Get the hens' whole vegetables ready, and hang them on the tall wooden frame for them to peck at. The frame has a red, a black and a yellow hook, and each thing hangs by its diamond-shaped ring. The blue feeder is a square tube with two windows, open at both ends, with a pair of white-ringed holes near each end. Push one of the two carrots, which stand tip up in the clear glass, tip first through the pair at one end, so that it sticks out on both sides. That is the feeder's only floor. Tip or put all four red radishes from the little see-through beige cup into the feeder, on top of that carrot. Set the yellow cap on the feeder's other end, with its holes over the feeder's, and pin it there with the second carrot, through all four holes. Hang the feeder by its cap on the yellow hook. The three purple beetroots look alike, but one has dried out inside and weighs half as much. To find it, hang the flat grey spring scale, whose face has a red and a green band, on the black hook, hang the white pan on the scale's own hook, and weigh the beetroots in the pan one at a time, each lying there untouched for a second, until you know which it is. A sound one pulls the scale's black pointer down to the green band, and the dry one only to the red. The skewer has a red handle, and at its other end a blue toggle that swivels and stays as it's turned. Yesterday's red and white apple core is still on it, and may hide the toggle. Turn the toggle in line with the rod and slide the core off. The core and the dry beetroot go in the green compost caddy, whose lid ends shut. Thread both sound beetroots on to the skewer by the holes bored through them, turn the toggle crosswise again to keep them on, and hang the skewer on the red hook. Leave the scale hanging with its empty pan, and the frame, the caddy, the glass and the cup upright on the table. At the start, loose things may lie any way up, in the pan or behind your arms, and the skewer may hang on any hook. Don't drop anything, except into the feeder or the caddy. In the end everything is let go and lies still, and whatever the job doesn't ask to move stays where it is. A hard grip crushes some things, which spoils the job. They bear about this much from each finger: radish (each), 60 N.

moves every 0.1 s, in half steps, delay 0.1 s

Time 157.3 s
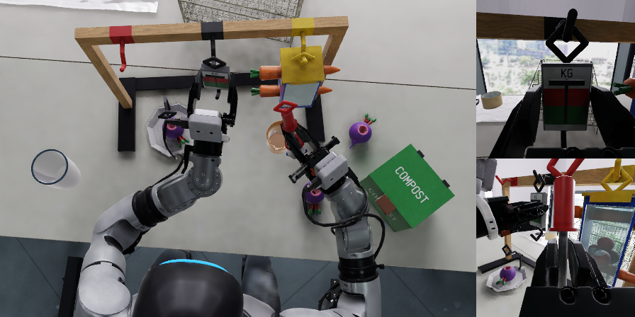C576 R519678314439475575579492561008e551698235 L491669333512475596599498487046e446694271

L500508500498500502510
L500508500498500502507
L500490500
L500490498
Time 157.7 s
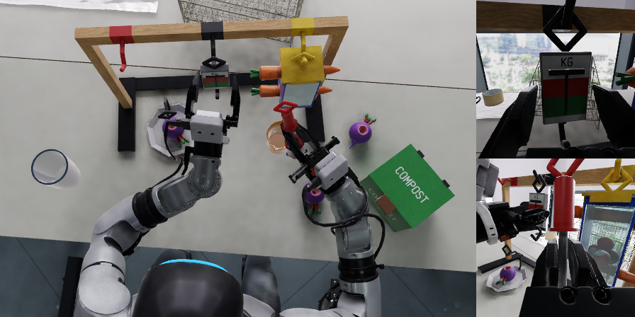C576 R519678314439475575579492561008e551698235 L491671333512477596599500487055e445695271

L500490498
L500492498504500498512
L500494498502500498512
L499498490502500498507
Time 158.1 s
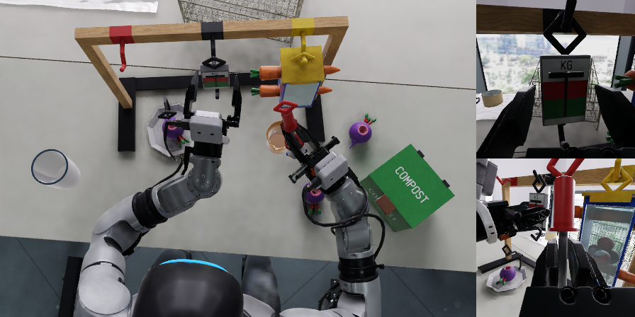C576 R519678314439475575579492561008e551698235 L491670333512476596599499487063e445695270

L498504480
L495512466
L494520456498498502500
L491524451498496502500
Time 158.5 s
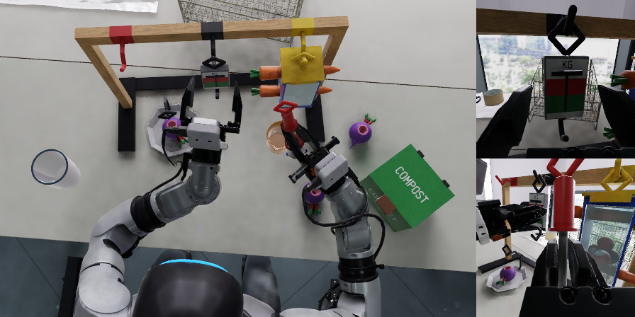C576 R519678314439475575579492561008e551698235 L490671329512475596599498487067e444696269

L487528451498494500500
L476542462496486500500
L469554469494480501500
L462564480494478501500
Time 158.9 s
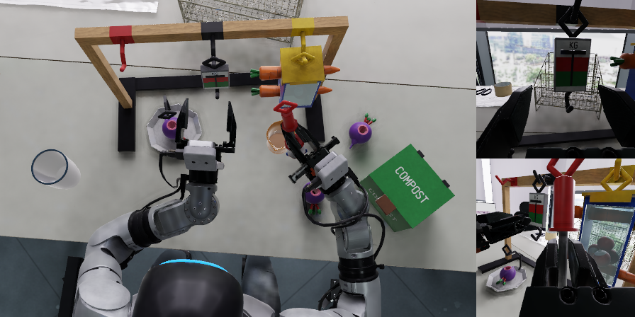C576 R519678314439475575579492561008e551698235 L487675323507476597600498492067e442699265

L459570488494478501500
L465560494494482501500
L466560498494482501500e502520462
L464564498496482500500e504520461
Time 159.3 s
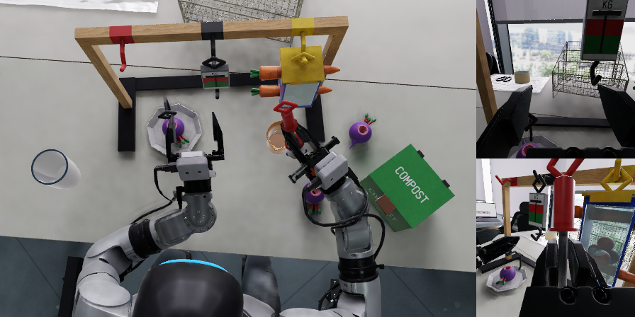C576 R519678314439475575579492561008e551698235 L479686321493480598600498506067e440702259

L462564500496482500500
L476540500498490502500
L482536500498494502500
L484536498496494502500
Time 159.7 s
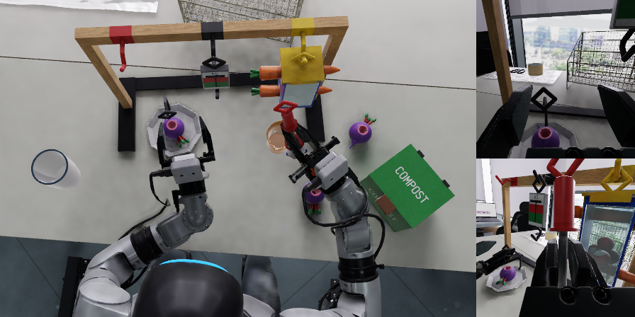C576 R519678314439475575579492561008e551698235 L472695321483481597598498517067e441705254

L483538496496494502500
L485532495496496500500
L489528495498496500500
L494524497
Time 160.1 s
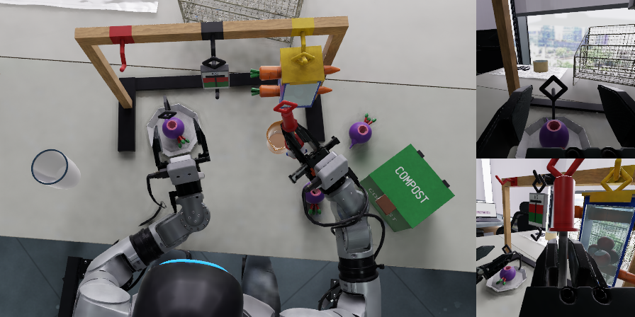C576 R519678314439475575579492561008e551698235 L469700321479482596598499521067e440705253

L494524497
L493524495496498502500
L493524493e506508483
L495522494e506508483
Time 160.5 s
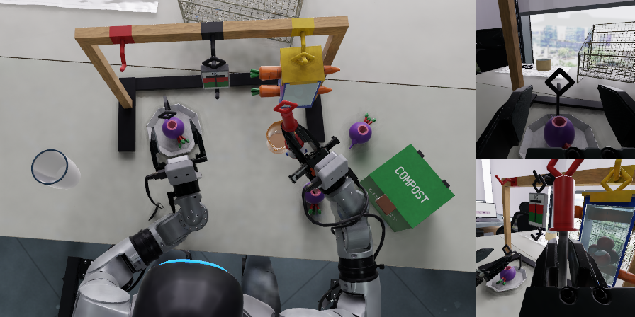C576 R519678314439475575579492561008e551698235 L467702321477482596597499523067e440705252

L499516494
L504510496
L505510493
L505510493
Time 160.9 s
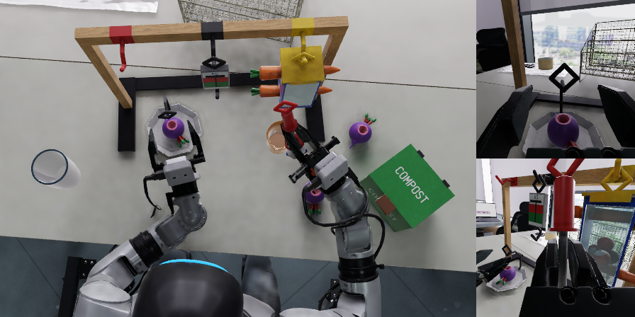C576 R519678314439475575579492561008e551698235 L466703321476482595597500524067e441706250

L505510493
L505510493
L506506495
L506504497
L504504498
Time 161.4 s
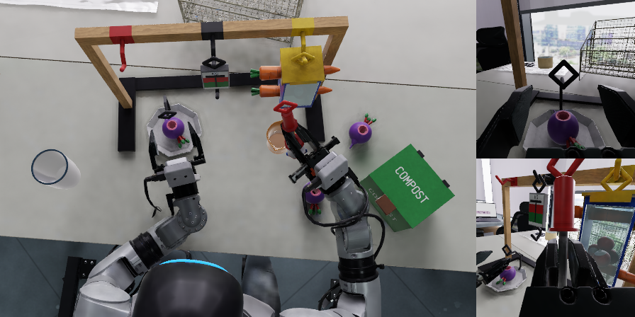C576 R519678314439475575579492561008e551698235 L466704321477483596597500523067e441706250

hold
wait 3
L498500504
L497498508
L496496517
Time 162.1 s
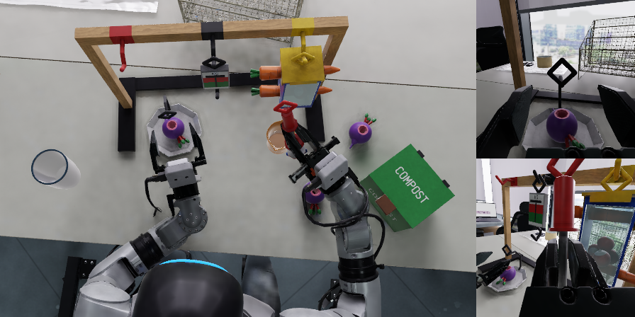C576 R519678314439475575579492561008e551698235 L467705321478483596597501523067e441706250

L492494523
L489494529502498498500
L489494529
L489494527
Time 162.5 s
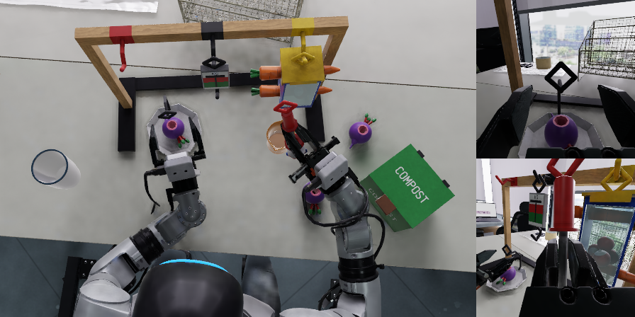C576 R519678314439475575579492561008e551698235 L467704324478483596597501522067e441706252

L492496517
L491496515
L492494517
L492492521
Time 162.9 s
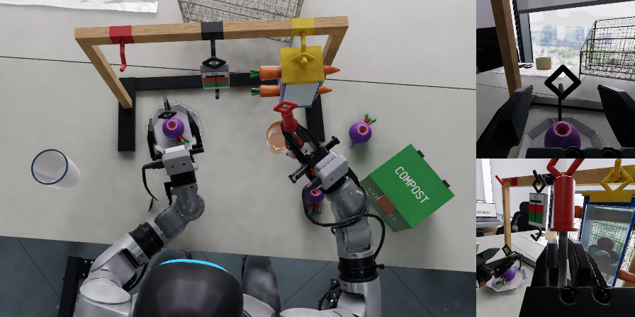C576 R519678314439475575579492561008e551698235 L466704327478482596597500523067e442705254

L493494515
L493496513
L493496513
L493494511
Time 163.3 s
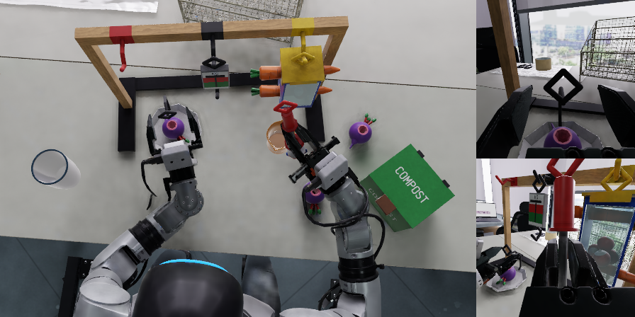C576 R519678314439475575579492561008e551698235 L465704329478483596597500523067e442705255

L495494509
L497494506
L496494504
L496496504502498498460
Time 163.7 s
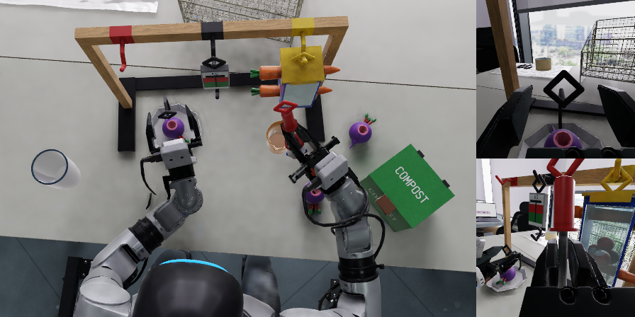C576 R519678314439475575579492561008e551698235 L465703330478483596597500523067e442704255

L496496504502498498460
L496496504502498498460
L498498502502500500463
L500498500502500500463
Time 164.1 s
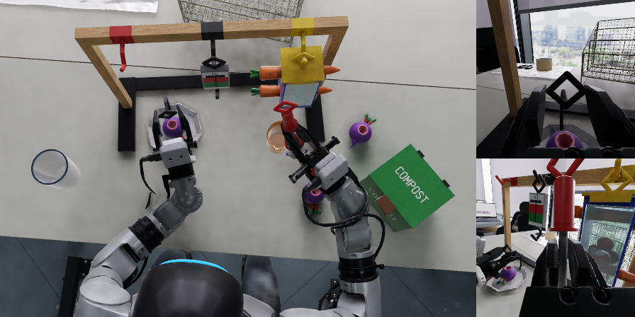C576 R519678314439475575579492561008e551698235 L464703330477482596597500523037e442704256

L502498500502500500463
hold
hold
hold
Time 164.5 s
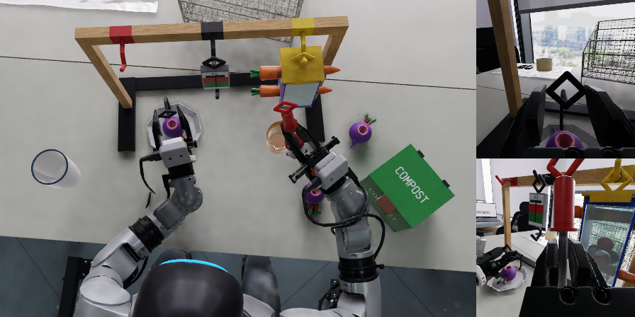C576 R519678314439475575579492561008e551698235 L464703330477482596597499523037e442704256

hold
L500490500
L500484500
L504472500498502498490
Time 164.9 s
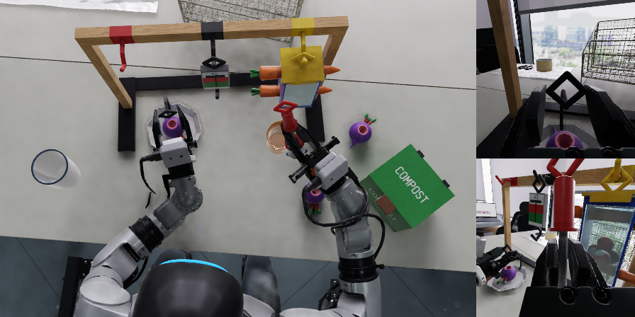C576 R519678314439475575579492561008e551698235 L465703330477482596597500523037e442704256

L504468500
L512462495495502494490
L521460492493504493490
L539464488489510493490
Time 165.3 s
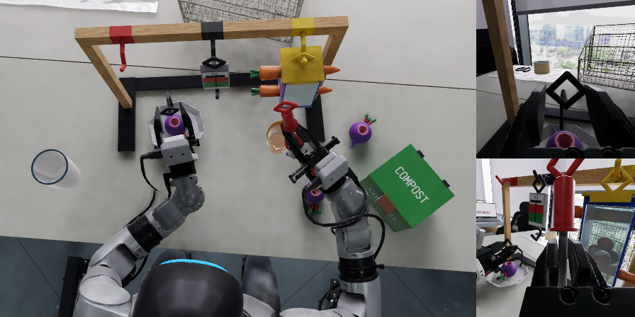C576 R519678314439475575579492561008e551698235 L467697329479484596598499521037e442704256

L553470485485514493490
L569478485483518496490
L573482486484518498490
L563488491486516499490
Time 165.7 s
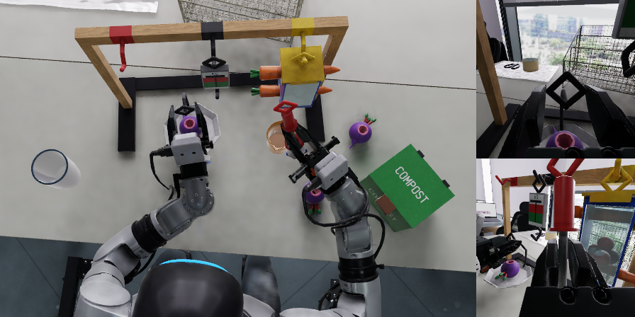C576 R519678314439475575579492561008e551698235 L476691327486491599599497514037e444703258

L538496494490510501490
L530496497492508503490
L530494499494506503490
L534492500494508501490
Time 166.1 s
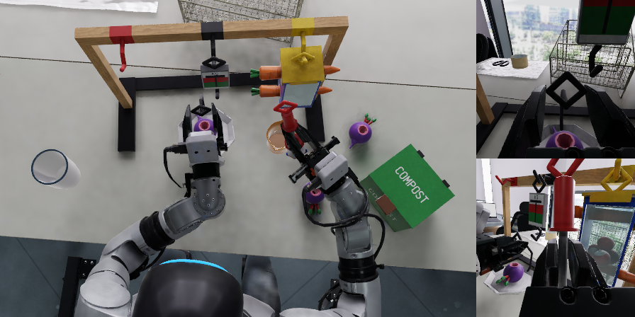C576 R519678314439475575579492561008e551698235 L483690327492496600600498508037e448702261

L528496501494506501490
L520500502494506503490
L516500502496504502490
L514500503496504500490
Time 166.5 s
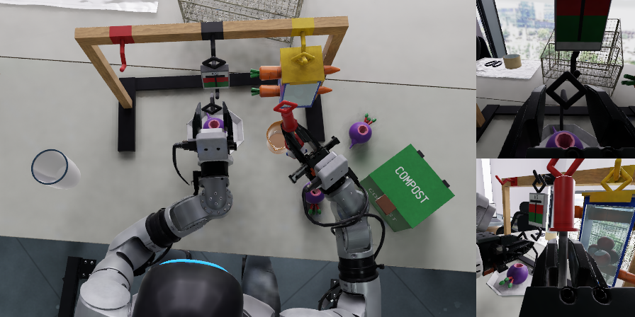C576 R519678314439475575579492561008e551698235 L488689327495498600600499505037e451701263

L517498504
L517496504496504500490
L513496505
L508500503
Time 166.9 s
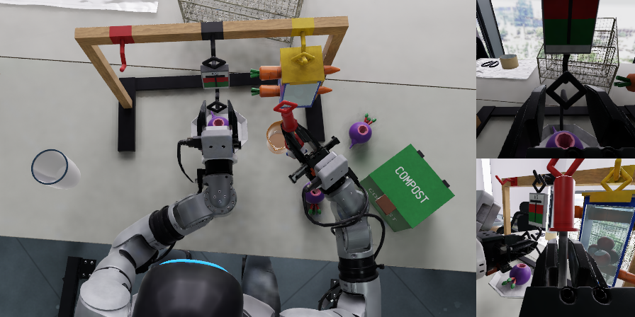C576 R519678314439475575579492561008e551698235 L490688328497499600600500503037e452701264

L506500501
L504500500
hold
hold
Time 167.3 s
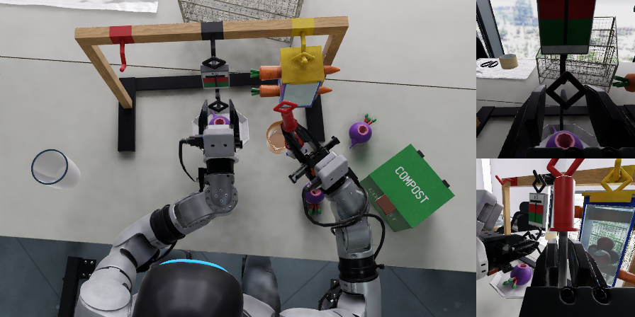C576 R519678314439475575579492561008e551698235 L490688328497500600600500503037e453700264

hold
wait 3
L498498500
L496498500500502502490
L495498507
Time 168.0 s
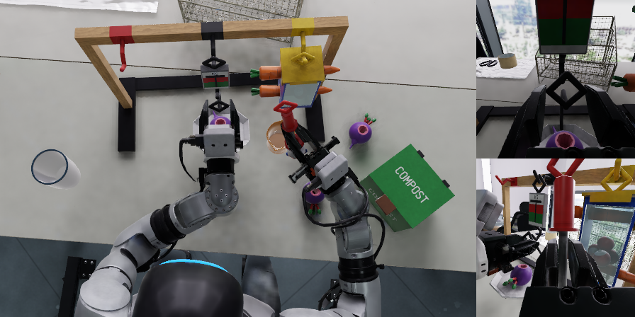C576 R519678314439475575579492561008e551698235 L491688328497501600600500503037e453700264

L493498511
L494498519502500502490
L496502524
L495506527504498502490
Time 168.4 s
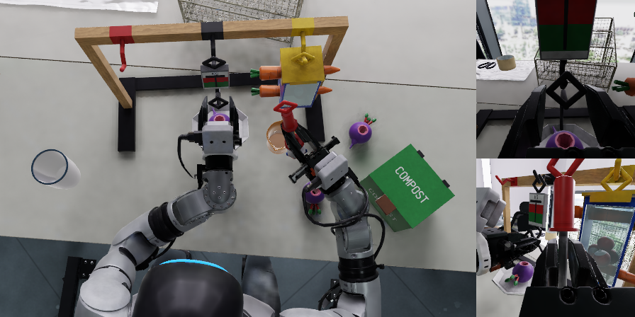C576 R519678314439475575579492561008e551698235 L491687330499500600600500501037e452700265

L493508527508498501490
L494510523514498503490
L494512521518498502490
L495516515520498502490
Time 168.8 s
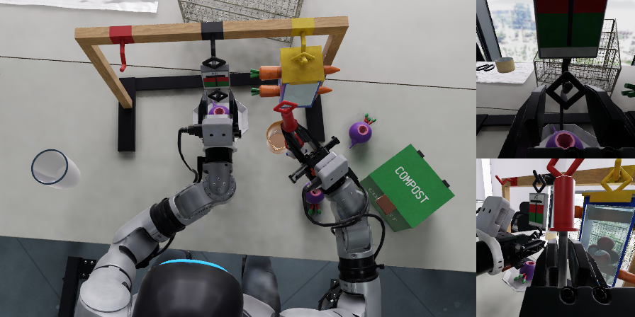C576 R519678314439475575579492561008e551698235 L490689334498496600600500502037e452699266

L497520510522500502490
L498524504516500502490
L500522502512500503490
L500520500508500503490
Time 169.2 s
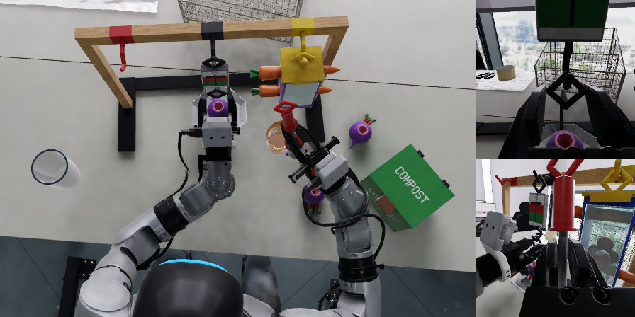C576 R519678314439475575578492561008e551698235 L489691336498486599600500502037e453700265

L500520498
L500520498
L500520498
L500520498
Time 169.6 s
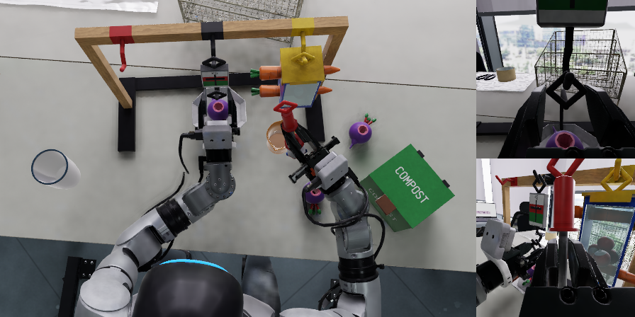C576 R519678314439475575578492561008e551698235 L489694336497482598600500503037e454700264

L500518498
L502514498
L502510496
L502508496
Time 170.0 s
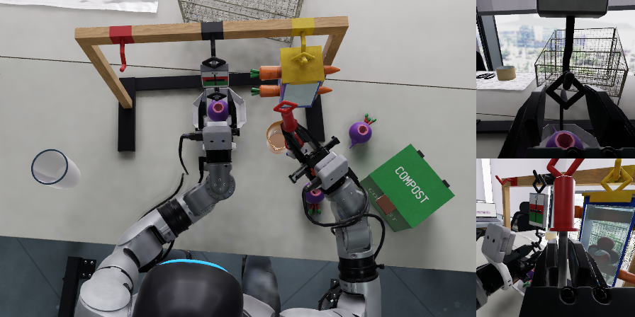C576 R519678314439475575578492561008e551698235 L489695336497482598600499503037e454700264

L500508496
L500508498
L500506498
hold
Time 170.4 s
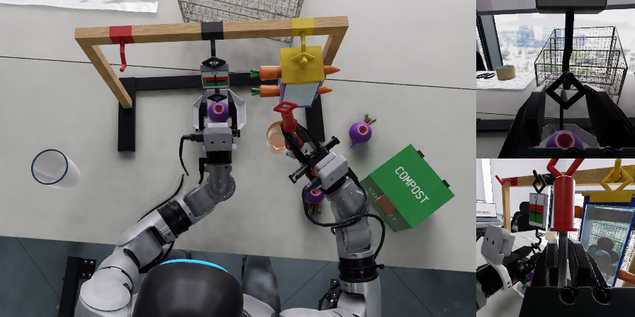C576 R519678314439475575578492561008e551698235 L490696336498482598600500502037e454700264

hold
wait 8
L500500500500500500506
hold
hold
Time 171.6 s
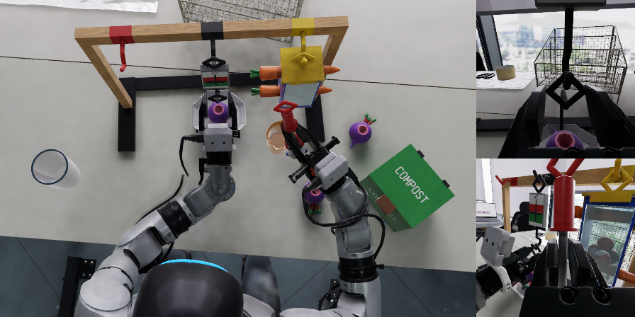C576 R519678314439475575578492561008e551698235 L490697336498482598600501502037e454701264

hold
hold
L500500500500500500514
L500500500500500500511
L500500500500500500506
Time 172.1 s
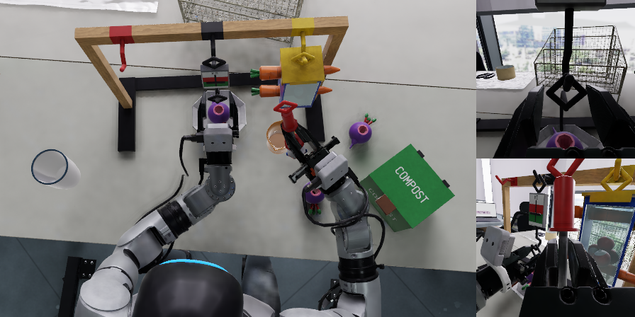C576 R519678314439475575578492561008e551698235 L490697336498482598600501502045e454701264

hold
hold
hold
L500500498500500500510
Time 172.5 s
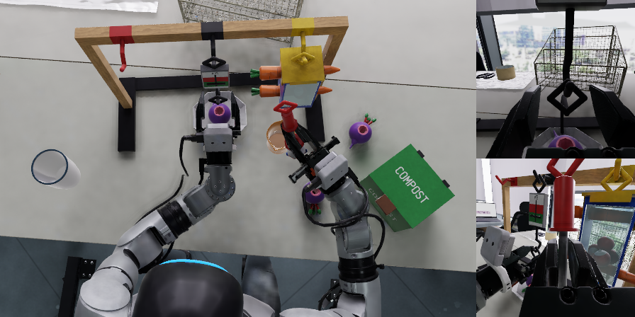C576 R519678314439475575578492561008e551698235 L490697336498482598600501502048e454701264

L500500498500500500510
L501502486500500500506
L502502476
L502504462500502500500
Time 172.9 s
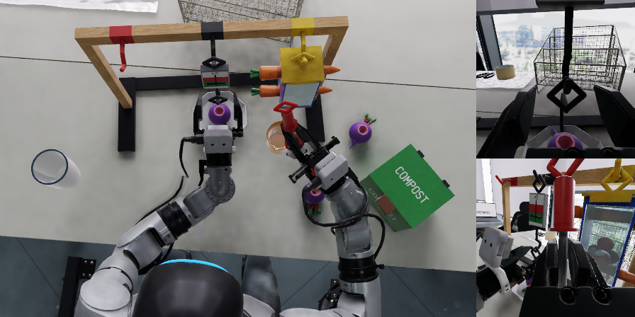C576 R519678314439475575578492561008e551698235 L490697334498482598600501502058e454701263

L503502453
L507498449498508498500
L509492449496510496500
L515482450491518495493
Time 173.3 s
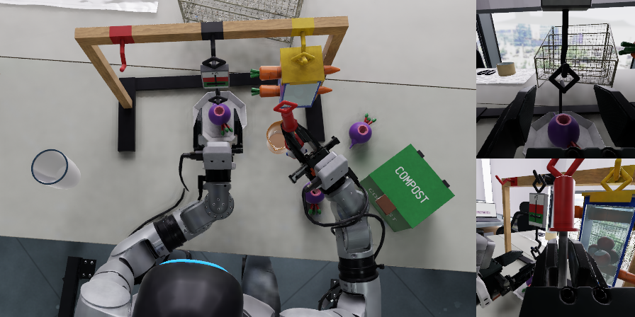C576 R519678314439475575578492561008e551698235 L490698327501484599600501499058e450704259

L521476452487524493493
L529466451483532492493
L537460450481538490500
L543452451479540490495
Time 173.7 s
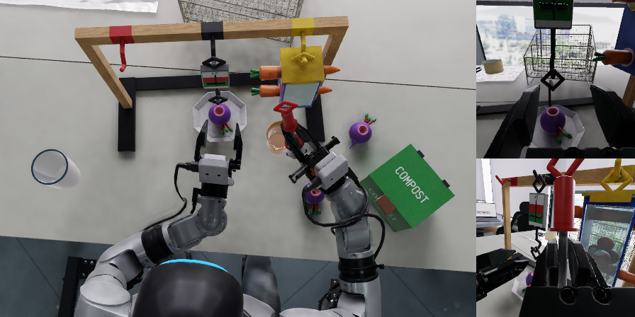C576 R519678314439475575578492561008e551698235 L493693318514490598599497485050e445704256

L548448455477542490500
L550438463477542492500
L551436467475542494500e536486533
L553438470473540495500e552480539
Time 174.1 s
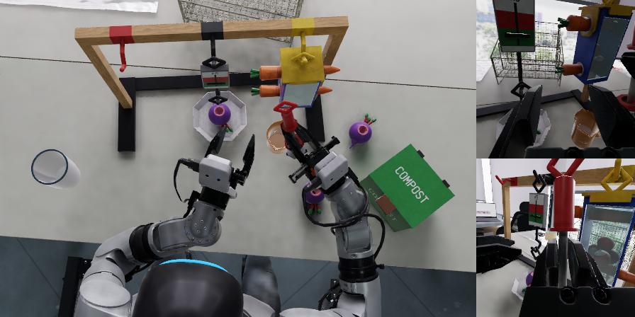C576 R519678314439475575578492561008e551698235 L501682311538499593592489462046e445702260

L553440472474540497500
L546450479478536498500
L542458480478534498500
L529476489482524500500
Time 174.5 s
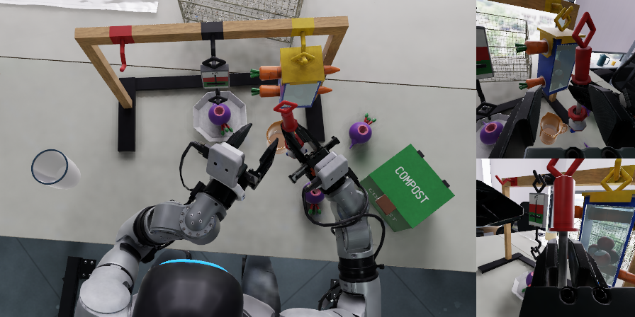C576 R519678314439475575578492561008e551698235 L511670307558508581581480444046e454697268

L523486492486518499500
L512498497490510501500
L506500497494506501500
L504502498
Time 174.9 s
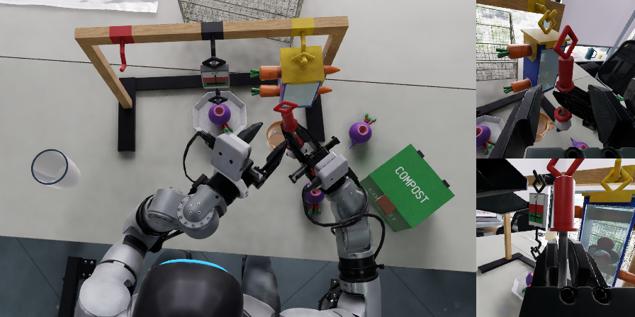C576 R519678314439475575578492561008e551698235 L514667306565513575575476439046e458693271

hold
hold
L506502503
L509502507
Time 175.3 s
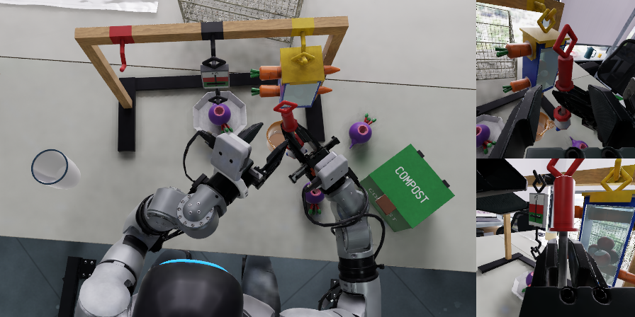C576 R519678314439475575578492561008e551698235 L514667306565513575575476439046e458693272

L516504514498500500500
L520504522
L525504526498498498500
L525504526
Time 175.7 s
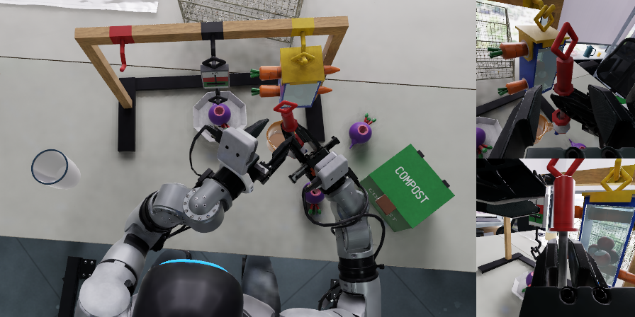C576 R519678314439475575578492561008e551698235 L516668307566515574575475438046e459693272

L521504524
L514502515
L511500511
L511498511500500498500
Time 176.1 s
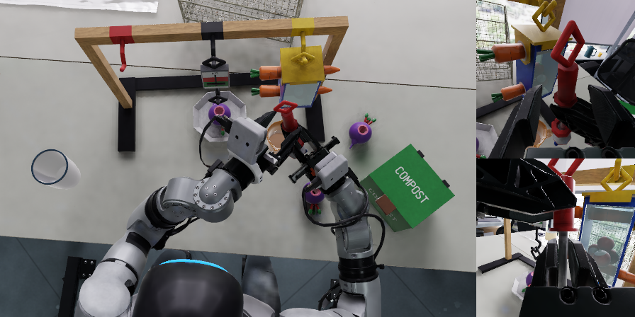C576 R519678314439475575578492561008e551698235 L520669312565515574575474439046e460691273

L513500513
L513500513
L513498511500498500500
L511498509
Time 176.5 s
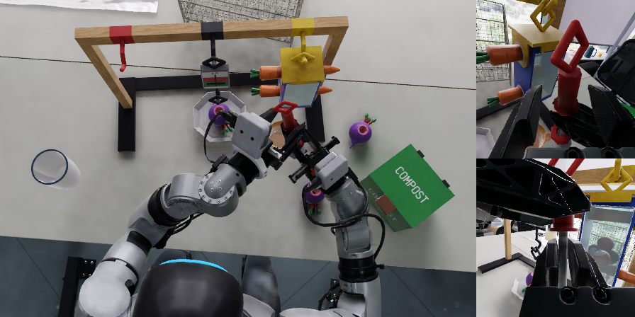C576 R519678314439475575578492561008e551698235 L522669314565515574575474439046e461691273

L509498505
L504498504
L502496500
L502496500
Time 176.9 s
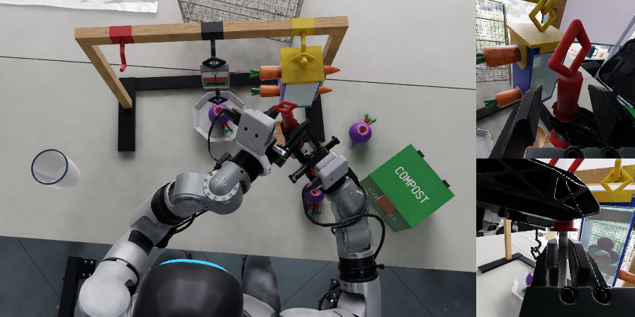C576 R519678314439475575578492561008e551698235 L523670315565516575576474440046e462690273

L502496500500500498460
L502496500500500498460
L500496500500500498469
L500496500500500500483
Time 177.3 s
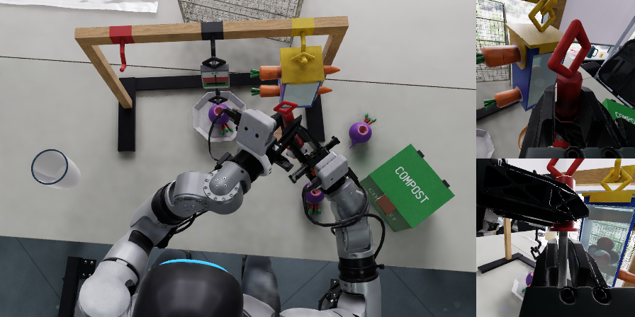C576 R519678314439475575579492561008e551698235 L523670315565516575576473440018e462690273

L500496500500500500483
L500496500500500498483
hold
hold
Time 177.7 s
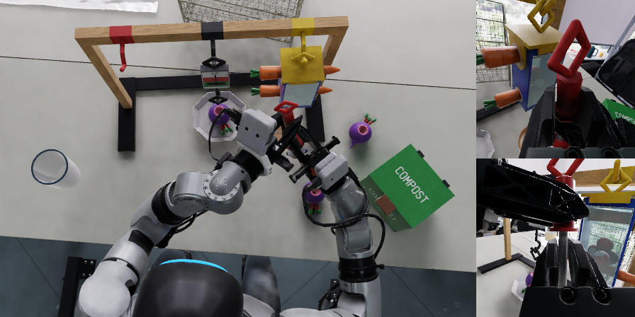C576 R519677314439475575579491561008e551698235 L523669315565516574576474440018e462690273

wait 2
R500500500498500500514
R500502500
R500500498
R500496498502500502490 L502504498
R500498498500500502489 L502504498
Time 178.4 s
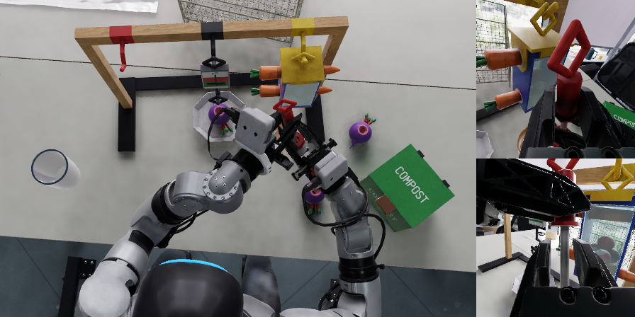C576 R519678314439476575578492561020e551698235 L523668315565515575575472441018e462690273

R500498500500500502494 L502504498
L502504498
L502504498
hold
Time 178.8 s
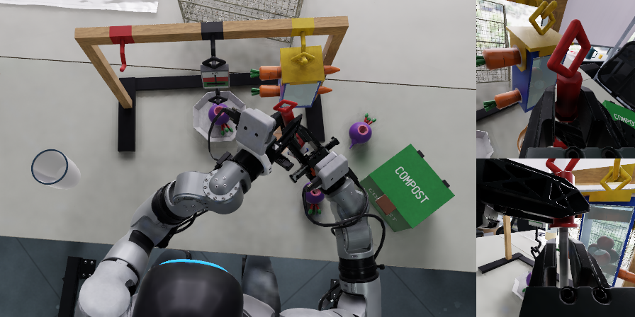C576 R519678314439475575579492561010e551698234 L523669315565515575575472440018e462690273

R500500500500500500509
R500500500500500500509
R500500500500500500505
hold
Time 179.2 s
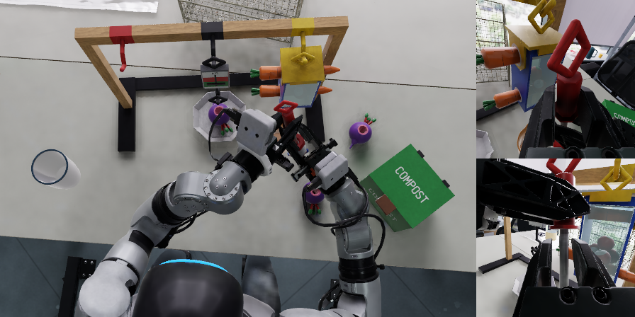C576 R519678314439475575579492561018e551698234 L523669315565515575575473440018e462690273

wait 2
R500500500500500500510
R500500500500500500510
R500500500500500500506
hold
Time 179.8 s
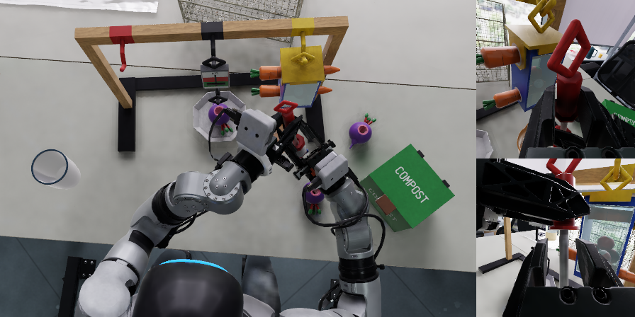C576 R519678314439475575579492561027e551698234 L523669315565516574575473440018e462690273

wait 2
R504500496
R507502491
R516506482
R523508473
R531506467498506500500
